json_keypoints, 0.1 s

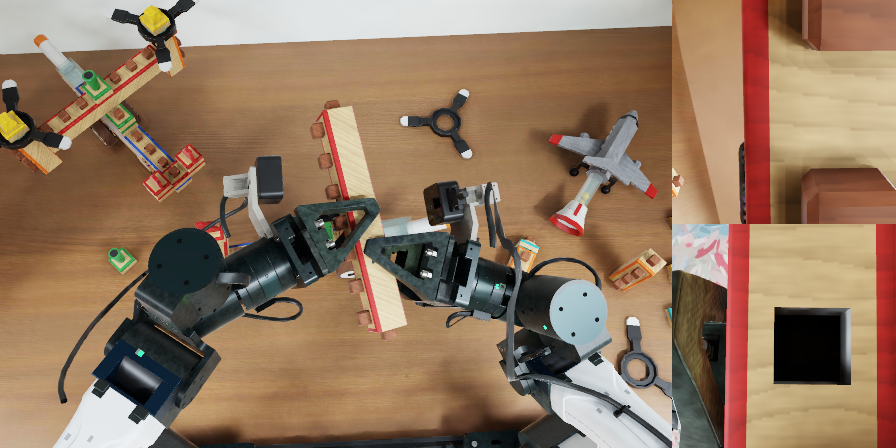R 205 -12 363, 25 93 28, 24 23 -95, 31. L 240 0 370, 48 -87 -8, -23 -21 95, 56. Camera 30 27 893, 36 -1 -93, -5 -100 -1
{"right": {"points": [174.6, -123.5, 329.2, 198.5, -18.2, 387.6, 210.6, -6.6, 338.9]}, "left": {"points": [182.5, 104.4, 379.3, 231.3, -8.5, 406.2, 249.0, 7.6, 333.9]}}

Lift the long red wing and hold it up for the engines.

{"right": {"points": [175.9, -122.8, 327.4, 203.5, -13.8, 370.4, 208.1, -9.3, 351.4]}, "left": {"points": [182.4, 104.6, 379.8, 230.2, -8.6, 407.6, 248.5, 7.4, 334.4]}}
